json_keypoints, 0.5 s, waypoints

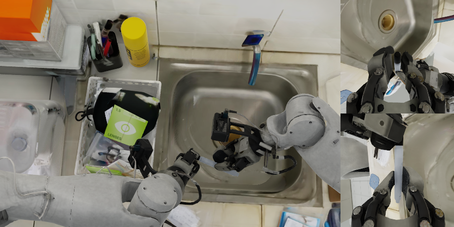R 360 -121 104, -32 71 -63, 81 -14 -57, 13. L 376 -56 120, 52 -37 -77, 66 -40 64, 12. Camera 235 -3 1118, 24 0 -97, 1 -100 0
{"right": {"points": [398.5, -206.5, 179.2, 346.7, -119.1, 113.3, 373.1, -123.7, 94.5]}, "left": {"points": [314.3, -11.8, 212.3, 387.1, -62.8, 130.0, 365.7, -50.1, 109.6]}}

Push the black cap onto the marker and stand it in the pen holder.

{"right": {"points": [402.4, -193.7, 181.4, 355.6, -107.0, 112.1, 371.7, -109.8, 100.6]}, "left": {"points": [309.8, -22.9, 209.5, 378.0, -72.3, 123.4, 364.7, -64.4, 110.7]}}
